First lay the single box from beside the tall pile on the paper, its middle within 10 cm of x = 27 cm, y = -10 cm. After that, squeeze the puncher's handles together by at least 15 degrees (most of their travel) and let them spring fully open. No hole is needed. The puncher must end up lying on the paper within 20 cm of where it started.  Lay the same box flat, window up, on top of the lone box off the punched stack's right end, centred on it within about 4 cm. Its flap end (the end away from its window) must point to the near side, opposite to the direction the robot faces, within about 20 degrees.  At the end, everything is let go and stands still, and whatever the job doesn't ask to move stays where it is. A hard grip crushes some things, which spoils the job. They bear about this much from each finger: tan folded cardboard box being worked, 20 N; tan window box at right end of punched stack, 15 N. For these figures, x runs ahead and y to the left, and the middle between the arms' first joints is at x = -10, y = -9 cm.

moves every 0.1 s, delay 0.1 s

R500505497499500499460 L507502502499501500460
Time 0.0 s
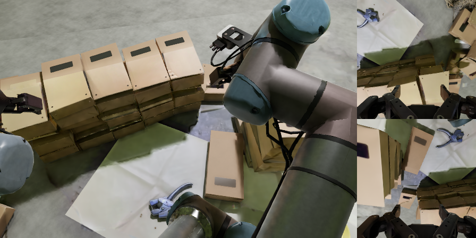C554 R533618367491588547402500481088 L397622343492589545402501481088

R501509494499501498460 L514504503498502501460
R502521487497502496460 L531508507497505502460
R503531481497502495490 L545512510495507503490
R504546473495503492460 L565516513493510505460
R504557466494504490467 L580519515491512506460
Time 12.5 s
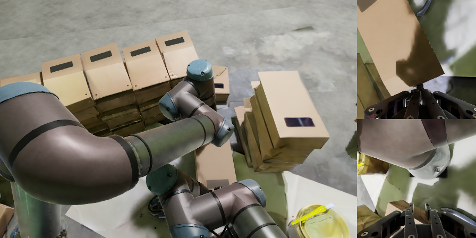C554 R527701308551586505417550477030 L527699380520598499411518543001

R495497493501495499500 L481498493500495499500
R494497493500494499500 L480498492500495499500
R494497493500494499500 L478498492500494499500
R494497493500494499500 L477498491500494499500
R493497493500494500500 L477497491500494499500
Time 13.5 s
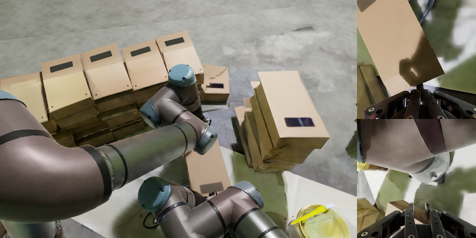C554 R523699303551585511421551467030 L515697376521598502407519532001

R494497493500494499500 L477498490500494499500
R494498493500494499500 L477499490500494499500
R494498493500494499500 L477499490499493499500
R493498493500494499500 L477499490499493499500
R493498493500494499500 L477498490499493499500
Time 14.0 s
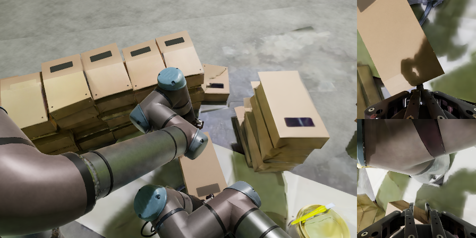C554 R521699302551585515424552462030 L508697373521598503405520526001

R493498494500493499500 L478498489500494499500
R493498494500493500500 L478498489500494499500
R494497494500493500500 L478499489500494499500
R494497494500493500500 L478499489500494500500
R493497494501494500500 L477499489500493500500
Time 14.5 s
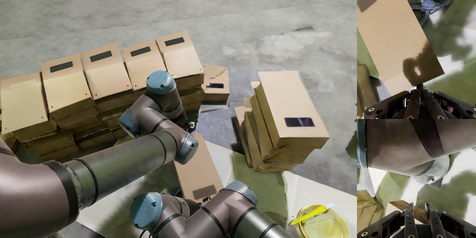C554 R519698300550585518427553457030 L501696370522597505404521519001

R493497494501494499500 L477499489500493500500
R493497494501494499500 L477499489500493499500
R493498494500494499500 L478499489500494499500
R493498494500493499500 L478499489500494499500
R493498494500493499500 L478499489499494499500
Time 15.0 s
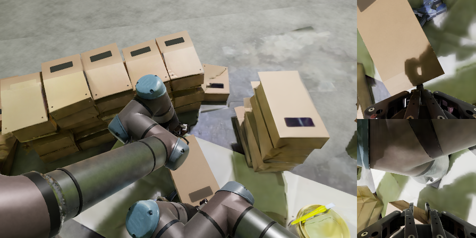C554 R517698298549584522430553452030 L494696367522597506403521512001

R493498495500493499500 L478499488499494499500
R494498495500493499500 L478499488499493499500
R494498495500494499500 L478499488500493499500
R494498495500494500500 L478499488500493499500
R493497495500494500500 L478500488500493499500
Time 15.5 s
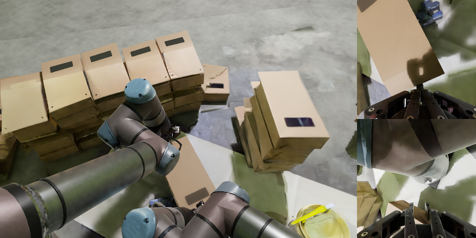C554 R515697297549584525434554448030 L487695364522597507403522506001

R493497495500494500500 L478500488500494499500
R493497495500493499500 L479500488500494499500
R493498495500493499500 L479500488500494499500
R493498495500493499500 L479500487499494499500
R493498496500493499500 L479499487499493500500
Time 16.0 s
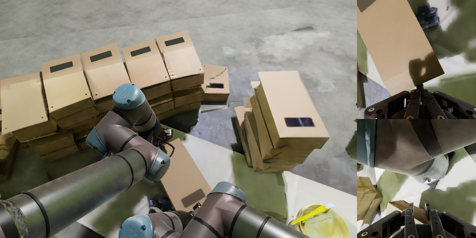C554 R513696295547584528438554443030 L481695361523597509403523500001

R493498496500493499500 L478499487499493500500
R493498496500494499500 L478499487499493500500
R493497496500494500500 L478500487500493499500
R493497496500494500500 L478500487500494499500
R493497496500493500500 L479500487500494499500
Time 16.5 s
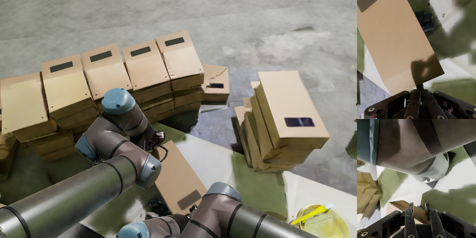C554 R511696294546583531442554439030 L474695357522597510403523493001

R492498496500493500500 L479500487500494499500
R492498496500493499500 L479500487499493499500
R492498497500493499500 L479500487499493499500
R492498497500493499500 L479500487499493499500
R492497497500493499500 L479500486499493499500
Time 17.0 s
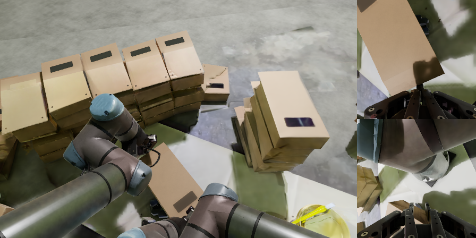C554 R508695293544583534447555435030 L468695354523597512404524486001

R492497497500493499500 L479500486500493499500
R492497497500493500500 L479500486500493499500
R492498497500493500500 L480500486500493499500
R492498498500493500500 L480500486500493499500
R492498498500493499500 L480500486499493499500
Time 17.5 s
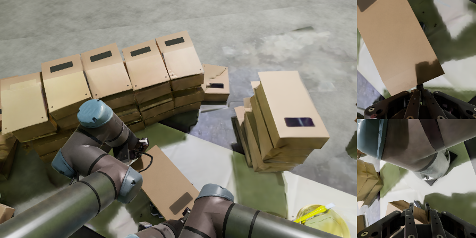C554 R506695292542583537452555431030 L461695350523597513405525479001

R492497498500493499500 L480500486499493499500
R492497498500493499500 L479500485499493499500
R492497498500493499500 L479500485499494499500
R492497498500493500500 L480500485499494499500
R492497498500493500500 L480501485499494500500
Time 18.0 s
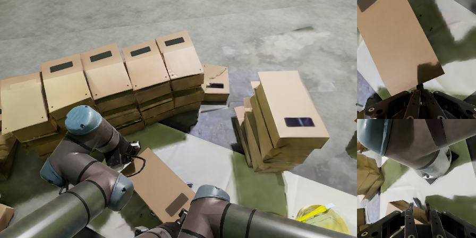C554 R504694292541583539458555428030 L455694346522596514407526472001

R491497498500493500500 L480501485499493500500
R491498498499493500500 L480501485499493500500
R491497498499493499500 L480501485499493499500
R491497498499493499500 L480500485499493499500
R491497498500493499500 L480500484499493499500
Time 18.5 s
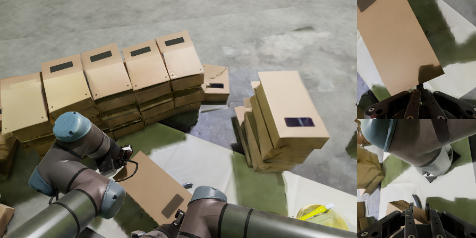C554 R501693291538583542463555425030 L449695342522596515410526466001

R491497498500493499500 L481500484499493499500
R491498499500493500500 L481501484500493499500
R491498499500493500500 L481501484500493499500
R491498499500493500500 L481501484499493499500
R491497499500492500500 L481501484499493499500
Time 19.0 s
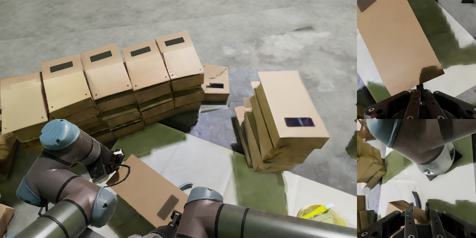C554 R499693291536583544469555422030 L443694337521596517413527459001

R491497500500492499500 L481501484499493499500
R491497500499492499500 L481500484499493499500
R490497500499492499500 L481500484499492499500
R490497500499493499500 L481500483499492499500
R490497499500493500500 L481501483499492499500
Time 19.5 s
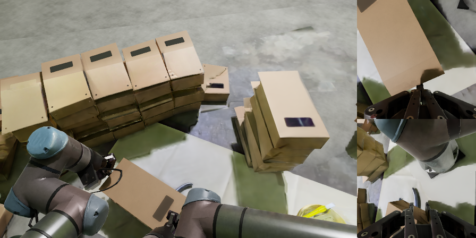C554 R496692291533582546476554420030 L437694333521596518416527453001

R490497499500493500500 L481501483499493499500
R490497500500492500500 L482501483499493499500
R490497500499492500500 L482501483499493499500
R490497501499492499500 L482501483499492499500
R490497501499492499500 L482500483499492499500
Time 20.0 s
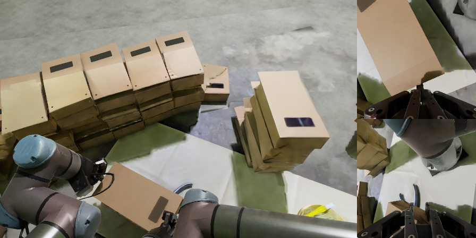C554 R493691291530583548482554418030 L431695328520596519420527446001

R490497501499492499500 L482500483499492499500
R489497501500492500500 L482500483499492499500
R489497501500492500500 L482501483499492499500
R489497501500492500500 L482501483499492499500
R489497501499492500500 L483501483499492499500
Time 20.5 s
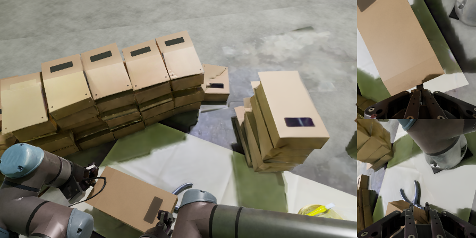C554 R490691291526583550489554416030 L425695324519596520425527440001

R489497501499492499500 L483501482499492499500
R489497502499492499500 L483500482498492499500
R489497502499492499500 L483500482498492499500
R489497502499491499500 L483500482498492499500
R488497503499491500500 L483500482499492499500
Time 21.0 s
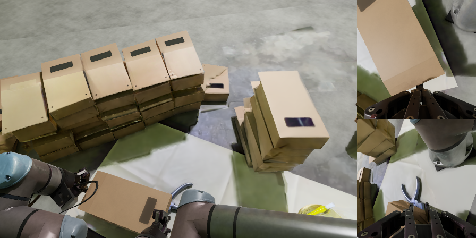C554 R487690292523583551497553415030 L420695319518596520431527433001

R488497503499491500500 L483500482499492499500
R489498503499492500500 L484501482499492499500
R489498503499492500500 L484501482499491499500
R489499504499491500500 L485501482498491499500
R489499504499491499500 L485500481498491499500
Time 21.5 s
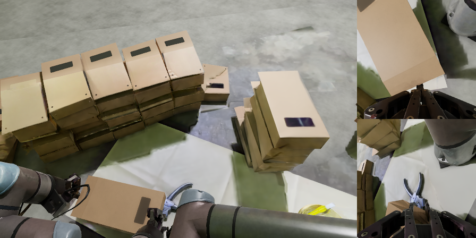C554 R484689293519583552505552415030 L414695314517596521437527427001

R488498505499490499500 L484500481498491499500
R488498505498490499500 L484500481498490499500
R488498505498490499500 L484500481499490499500
R488498505498491500500 L485500482499490499500
R488499507498490500500 L485500481499490499500
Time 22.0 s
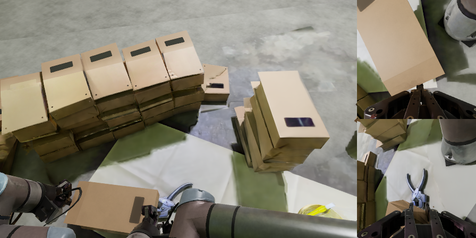C554 R480688295514584552514551415030 L409695309515597521444526421001

R488499508498489500500 L485499481498489499500
R487499510498488500500 L485499480498488499500
R487499511498488500500 L486499480497488499500
R486498512498487500500 L486499480497488499500
R489499509498490500500 L488499484498490499500
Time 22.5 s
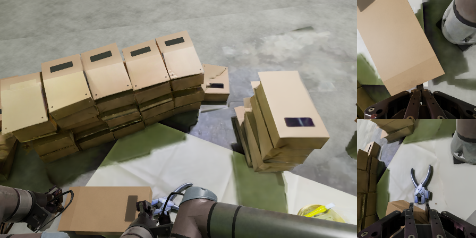C554 R477688298508585552523549416030 L404695303514597521454525415001

R489499512498489500500 L490498486498489500500
R490500514497489500500 L491497487498489500500
R490500517497488501500 L492496487498488500500
R489500519497487501500 L492496487497487500500
R491500516497489501500 L494496490498489500500
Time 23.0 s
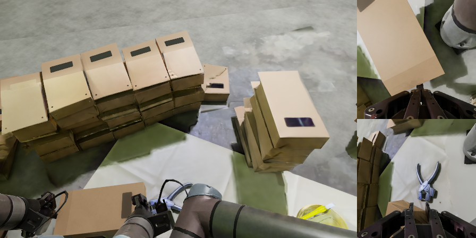C554 R473687302502586551533547418030 L401695298511597520464522409001

R493501517497489501500 L496496492498489501500
R494501518497490501500 L498496494498490501500
R495502520497490501500 L500496496497490501500
R496502518498491501500 L501497497498491501500
R498502519498492501500 L503496500498492501500
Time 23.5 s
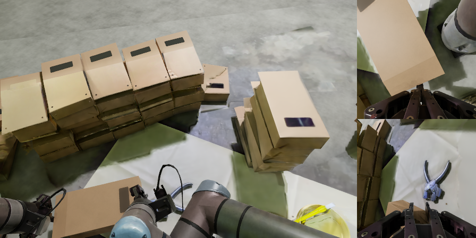C554 R471688308496588548542545421030 L400694296508598518475520405001

R499502519498492502500 L505496502498492501500
R501503520498492502500 L506496504498492501500
R501503521497492502500 L507496505497492501500
R502503522497492502500 L508496505497492501500
R501503519497493502500 L507496505498494501500
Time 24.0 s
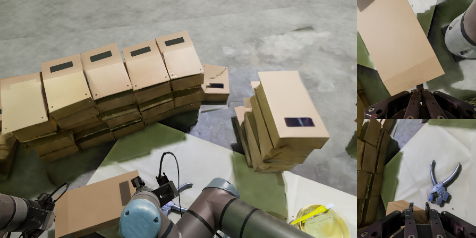C554 R471688314491589546547544424030 L401693296505599516483517403001

R503503519498494502500 L508496506498494502500
R504504519498494502500 L509496508498495502500
R505504520498495502500 L510496510498495502500
R506504521498495502500 L511496511498495502500
R506505521498495502500 L512496512499495502500
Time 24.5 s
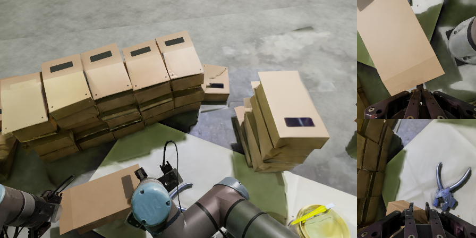C554 R473689321487589543551543426030 L403692298503599514489514402001

R506505521498495502500 L512496512498495502500
R506505521498494502500 L512496512498495502500
R506505521498494502500 L512496512498495501500
R506505521498495502500 L513497512498496501500
R507505521498495502500 L513497513499496501500
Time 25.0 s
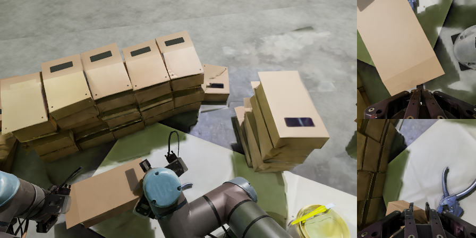C554 R475690328483590540555543428030 L407692301500599512494512401001

R507505521498496502500 L514498514499496502500
R508505521498496502500 L514498514499496502500
R508506521498496502500 L514498515499496502500
R508506521499496502500 L514498515499496502500
R508506521499496502500 L514498515499496501500
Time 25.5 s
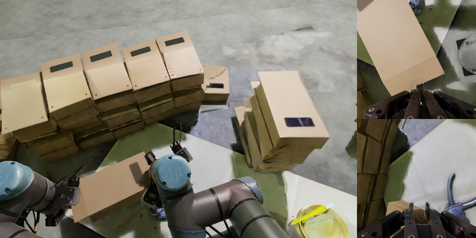C554 R478691334480590538557543430030 L411691305497599511498511401001

R507506521499496502500 L514498515499496501500
R506506521499495502500 L513500515500496501500
R506507521500495502500 L513501514501496501500
R505507521500495502500 L513502514501496501500
R504506522501495502500 L513503514502495501500
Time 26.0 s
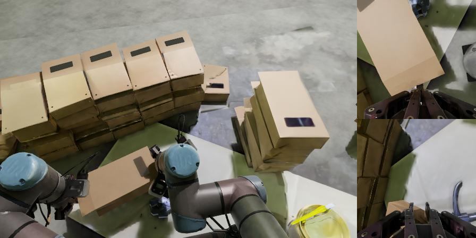C554 R480693341476590537559544432030 L415692309496599510502510401001

R504507521501495502500 L513504514502495501500
R504507521501495502500 L513505513502495501500
R503507521501494502500 L512506513501495501500
R503507521501494501500 L512505513501495501500
R503508521501494501500 L512507512501495501500
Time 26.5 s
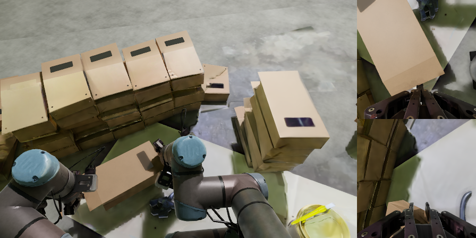C554 R482695348473589537562545436030 L419693312494599512507512401001

R503508521501494501500 L513508512502495501500
R504509521501494501500 L514510512502495500500
R504509521502494501500 L514511512502495500500
R504509521502494501500 L514511512502494500500
R504510521502494501500 L514511512503494500500
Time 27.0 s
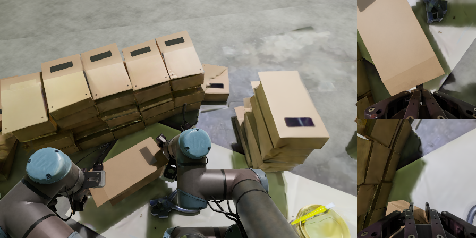C554 R484697355471588537565547440030 L422695316493599513512514402001

R504510521502494501500 L514511511503494500500
R504509520502495501500 L514511511503495500500
R502507515501496501500 L511508508502496500500
R502509512501497501500 L509509507501497500500
R501511509 L508511506
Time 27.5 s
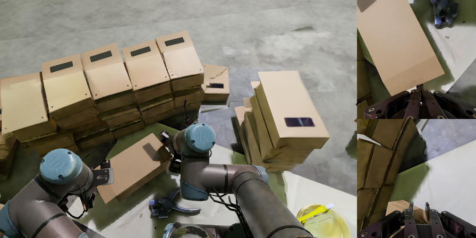C554 R486700361468587537568548445030 L426699318492599515517516403001

R501512507 L507512505
R501513506500498501500 L506513505500498501500
R501513504 L506512504
R501513504 L505511504
R501512503 L505510504
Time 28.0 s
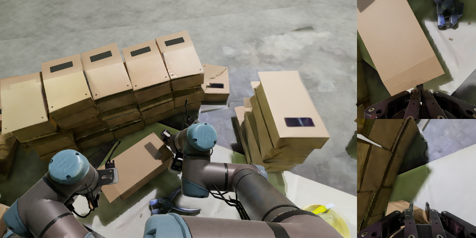C554 R486703364467587537569549446030 L428702320491598515519516403001

R501511502 L504509503
R501510502499499500500 L504509503
R500509501 L504508503
R500508501 L504507503500499500500
R500507501500499500500 L503506503
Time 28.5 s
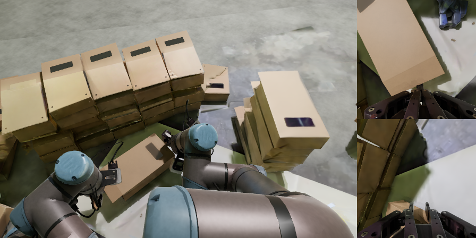C554 R487706365467587537569549447030 L429705320490598515520516403001

R500507501 L503505503
R500506501 L503505503
R499506500499499501500 L503505502
R499505500 L502504502
R499505499 L502504502
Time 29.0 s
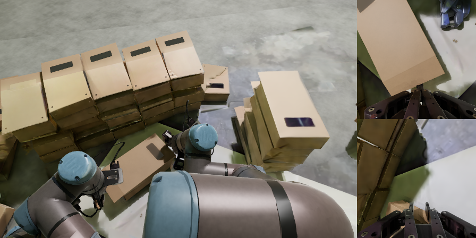C554 R488708366467587537570549447030 L430707321490598515520516403001

R499505500 L502503502
R499504500 L502503502
R499504500 L502503502
R499504500500499500500 L502503502501499500500
R499504500 L502504502
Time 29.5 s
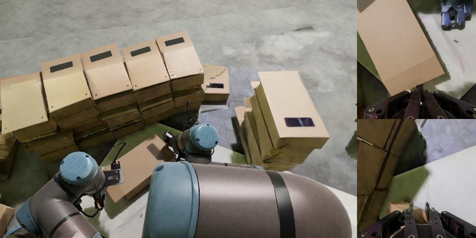C554 R488709366467587536570549447030 L431708321490598515520516403001

R499504500 L502504502
R500504500 L503504502
R500504500 L502503502
R499503499 L502502502
R499503498 L501501501
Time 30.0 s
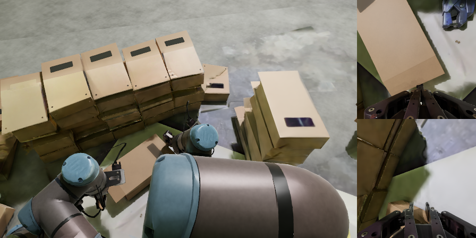C554 R488710367467587536570549448030 L431709321490598515521517404001

R499502498 L501500501
R499501498
R499501498
R498501498
R498501498
R498501498
R498501498
R498501498
R498501498
R498501498
R502497501 L497496498
R506493505 L493493494
R507477504 L492476494
R507462504 L492461494
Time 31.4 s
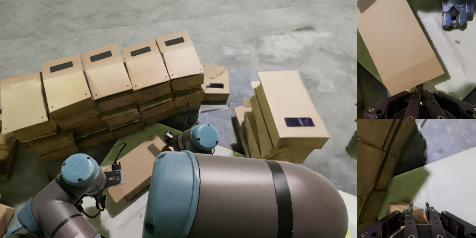C554 R489710367466587536570549448030 L431708321490598515521517404001

R506451482493507499540 L494446496
R506446460486514497540 L496437497
R506454434479523494540 L497440498
R505464414473529492540 L498446499
R506479400471534489540 L499459499
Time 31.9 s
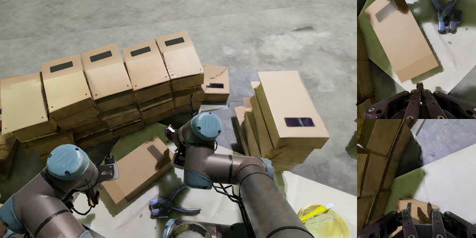C554 R491697361471591530565542437047 L429694320490598515521517404001

R506491393471537487534 L499469499
R507504395473537485519 L500484500
R507515400476536484518 L500495500
R506526418481530486512 L500510500
R505534435486524488500 L500522500
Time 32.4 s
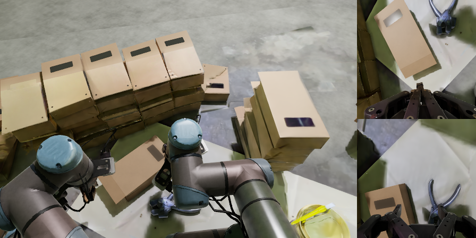C554 R491695331490599509539512409086 L429686320490598515521517404001

R504535456491516491500 L500527500
R502533472494510494500 L500528500
R501524484497505497500 L500521500
R500516491498502499500 L500514500
R500509494 L500508500
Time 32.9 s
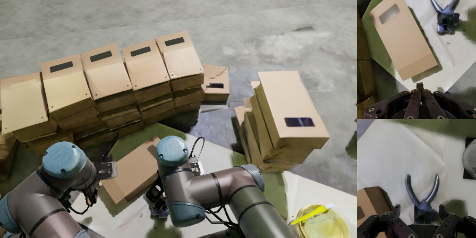C554 R492704318499600500524500403088 L429693320490598516521517404001

R500505496 L500504500
R500503497
R500502498
hold
hold
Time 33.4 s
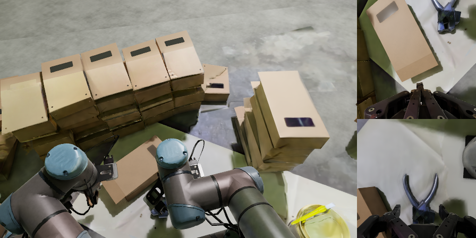C554 R492706317499600499523499403088 L429694320490598515521517404001

hold
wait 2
R500503500
R500506500500501499500
R501515500
R501522499
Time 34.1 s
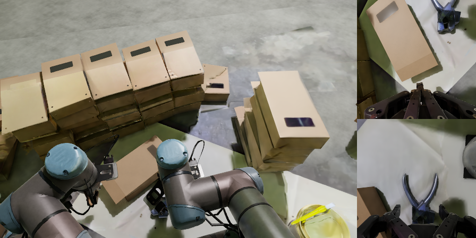C554 R492707317499600499523499403088 L429694320490598515521517404001

R503529499501501499500
R503533499
R505532500
R506529501
R508522502
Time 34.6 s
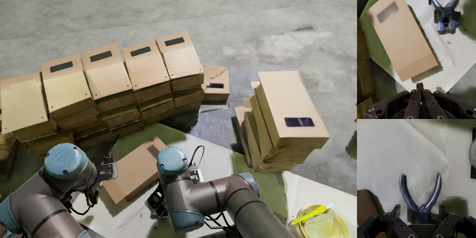C554 R492715317500600500522500403088 L429694320490598515521517404001

R508515502
R507509502
R505505501
R503503501
R501501500
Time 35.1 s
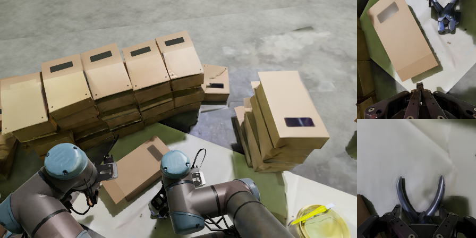C554 R494719317500600500522500402088 L429694320490598516521517404001

R501501500
R500500500500500499489
R500499500500500499489
R500498500500500499479
R500496501500500500479
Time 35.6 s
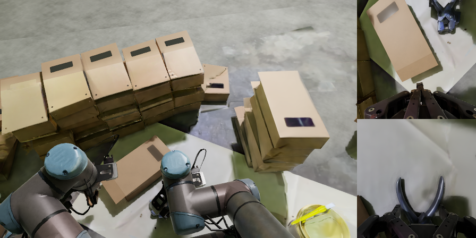C554 R495720317500600500522500402084 L429694320490598515521517404001

R500496501500500500467
R500496500500500500471
R500497500500500500477
R499497500500500500481
R499498500500500500488
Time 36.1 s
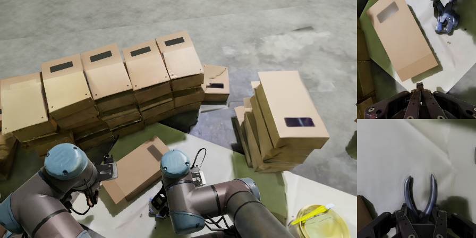C554 R495719317501600500522499402060 L429694320490598515521517404001

R499498501500500500488
R499498501500500500488
hold
hold
hold
